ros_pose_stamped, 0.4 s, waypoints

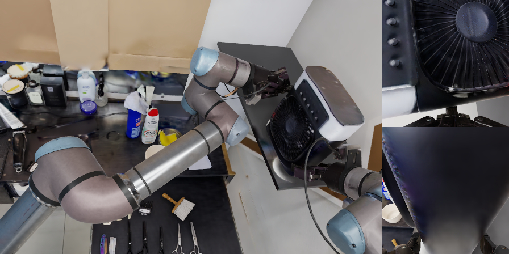R 494 -402 498, 63 24 -73, 36 -93 0, 81. L 682 -315 604, 24 -95 -20, 6 22 -97, 1. Camera 1 5 1121, 64 -7 -76, 16 -96 22
right_pose: {position: {x: 0.4944, y: -0.4023, z: 0.4976}, orientation: {x: -0.916, y: -0.168, z: -0.358, w: 0.068}}
right_gripper: {position: 0.0807}
left_pose: {position: {x: 0.6823, y: -0.3150, z: 0.6035}, orientation: {x: -0.051, y: 0.774, z: -0.621, w: 0.114}}
left_gripper: {position: 0.0006}

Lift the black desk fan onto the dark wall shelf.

right_pose: {position: {x: 0.4988, y: -0.4095, z: 0.4878}, orientation: {x: -0.915, y: -0.168, z: -0.359, w: 0.069}}
right_gripper: {position: 0.0407}
left_pose: {position: {x: 0.6849, y: -0.3230, z: 0.5913}, orientation: {x: -0.051, y: 0.774, z: -0.621, w: 0.113}}
left_gripper: {position: 0.0000}
